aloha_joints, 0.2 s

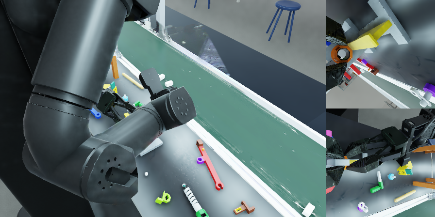R joints 40 -26 15 -125 32 5 61, 115 -43 125, -3 71 -71, 100 4 0, 12. L joints 37 25 -20 -91 113 36 -6, 111 -7 71, 42 -82 -39, 71 3 70, 33. Camera -169 -601 717, 42 62 -66, 83 -56 0
[0.640, 0.428, -0.344, -1.583, 1.964, 0.637, -0.099, 0.35, 0.696, -0.459, 0.257, -2.177, 0.555, 0.093, 1.071, 0.13]

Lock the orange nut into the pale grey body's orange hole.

[0.638, 0.419, -0.351, -1.585, 1.956, 0.630, -0.093, 0.00, 0.696, -0.459, 0.257, -2.177, 0.555, 0.093, 1.071, 0.00]
